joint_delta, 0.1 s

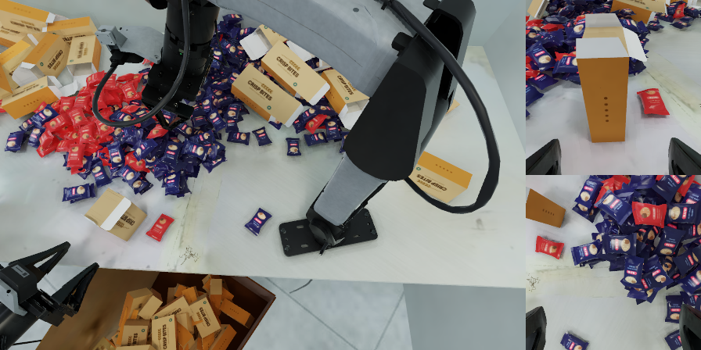R joints 42 89 93 -78 -15 -25, 205 -153 230, 1 37 -93, 94 -33 -12, 86. L joints -116 94 28 24 -69 -41, 17 71 85, 73 -64 -25, -66 -75 -1, 68. Camera -122 -235 599, 43 -8 -90, -18 -98 0

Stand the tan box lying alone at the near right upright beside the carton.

R483514529484507510499 L484475509428478465501
